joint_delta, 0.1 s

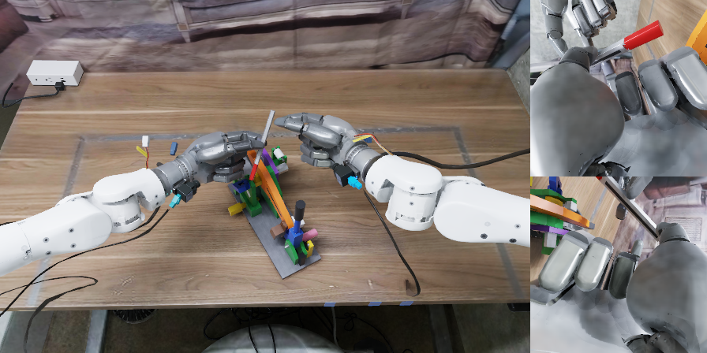R joints 11 -70 -91 -131 91 2 -34, 561 -15 295, 24 97 -4, -67 20 71, 25, tips -42 -144 235, -40 -179 235, -14 -141 137, 7 -140 130, 21 -146 122. L joints -5 67 94 -110 -86 -9 0, 539 21 263, -15 -98 15, 68 -21 -70, 10, tips -54 160 215, -56 179 216, -25 149 131, -6 151 126, 10 156 118. Camera 37 28 877, 57 -1 -82, -3 -100 0

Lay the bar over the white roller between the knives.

R499457498487497501527502t500499500i500501500m500500500r500500500l500500500 L487513499498522520494490t500500500
